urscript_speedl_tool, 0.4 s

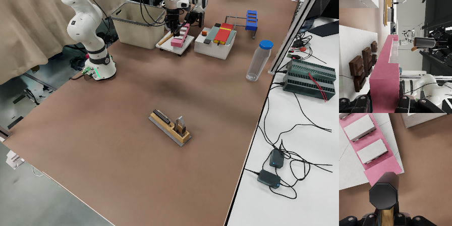R 6 644 1088, 2 100 7, 72 4 -70, 19. L 83 736 1335, -50 3 -87, -1 -100 -3, 33. Camera 851, -3 81 59, 100 3 0

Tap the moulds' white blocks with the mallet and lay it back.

speedl(in_tool([-0.001, 0.001, 0.000, -0.01, -0.01, 0.01]), a=5) # right
rq_move(254) # right
speedl(in_tool([0.001, -0.001, 0.000, 0.00, 0.00, 0.00]), a=5) # left
rq_move(255) # left
